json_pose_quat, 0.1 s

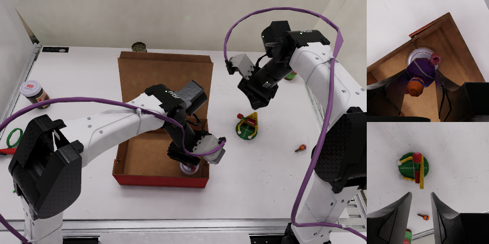R 407 -247 134, 16 24 -96, 87 -49 2, 30. L 242 -47 80, -32 -49 -81, -84 55 -1, 42. Camera -1 5 702, 51 -4 -86, -2 -100 4
{"right": {"position": [0.407, -0.247, 0.134], "rotation": [0.063, -0.854, -0.499, -0.131], "gripper": 0.030}, "left": {"position": [0.242, -0.047, 0.080], "rotation": [0.271, 0.450, -0.838, 0.149], "gripper": 0.042}}

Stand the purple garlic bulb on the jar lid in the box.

{"right": {"position": [0.407, -0.247, 0.135]}, "left": {"position": [0.244, -0.048, 0.067], "rotation": [0.269, 0.450, -0.838, 0.153], "gripper": 0.000}}
